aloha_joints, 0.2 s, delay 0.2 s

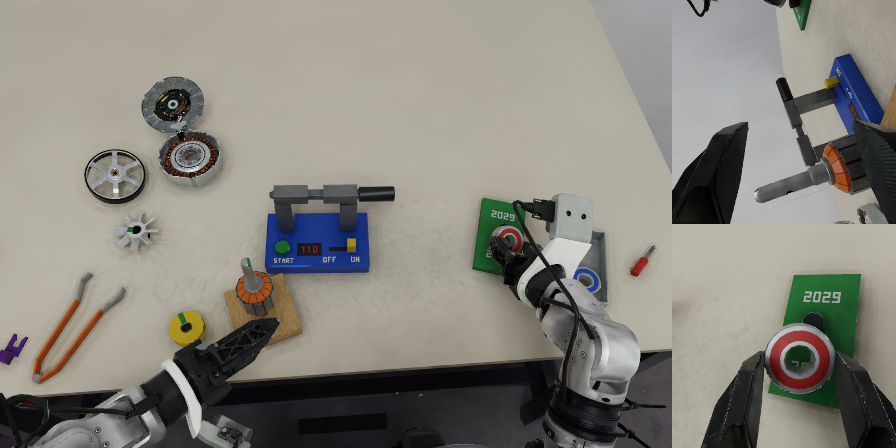R joints -12 -13 -35 -23 31 75 -4, 322 -275 59, 83 -10 -55, -29 -92 -27, 42. L joints -76 80 -114 -20 35 -4 38, 258 60 126, 41 -88 -22, 12 30 -95, 60. Camera 60 31 687, 48 -12 -87, -25 -97 0
[-1.318, 1.403, -1.988, -0.344, 0.610, -0.076, 0.665, 0.73, -0.208, -0.230, -0.614, -0.409, 0.535, 1.310, -0.070, 0.51]

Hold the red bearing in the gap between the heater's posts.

[-1.301, 1.131, -1.674, -0.716, -0.159, 0.384, 0.255, 0.73, -0.006, -0.293, -0.440, -0.391, 0.715, 0.965, 0.449, 0.00]
